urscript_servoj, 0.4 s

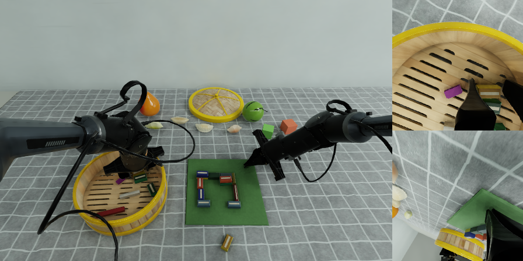R joints 6 117 -66 53 46 33, 382 -130 19, 10 60 -79, -89 -30 -34, 0. L joints -28 104 -63 25 42 -73, 359 182 33, 30 14 -94, 45 -89 1, 44. Camera 4 27 507, 73 -1 -68, -1 -100 0
servoj([0.0978, 2.0396, -1.1535, 0.9211, 0.8049, 0.5752]) # right
rq_move(255) # right
servoj([-0.4900, 1.8195, -1.0934, 0.4409, 0.7281, -1.2798]) # left
rq_move(143) # left

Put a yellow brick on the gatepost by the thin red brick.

servoj([-0.4875, 1.8208, -1.0908, 0.4426, 0.7250, -1.2800]) # left
rq_move(157) # left
